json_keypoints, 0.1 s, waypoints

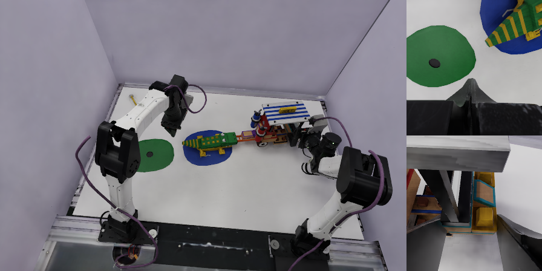R 454 -351 90, 94 22 -26, 23 -97 1, 63. L 369 186 141, 20 -5 -98, -29 -96 -1, 0. Camera -135 50 882, 56 2 -83, 7 -100 3
{"right": {"points": [341.3, -377.2, 121.8, 444.5, -310.5, 89.9, 463.6, -391.0, 90.9]}, "left": {"points": [345.0, 192.2, 258.4, 366.4, 176.2, 141.0, 372.1, 195.3, 141.1]}}

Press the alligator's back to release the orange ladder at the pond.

{"right": {"points": [338.7, -376.2, 119.3, 444.3, -327.2, 83.7, 454.7, -368.1, 83.3]}, "left": {"points": [351.9, 161.4, 244.2, 367.6, 144.9, 125.9, 375.0, 163.5, 126.0]}}
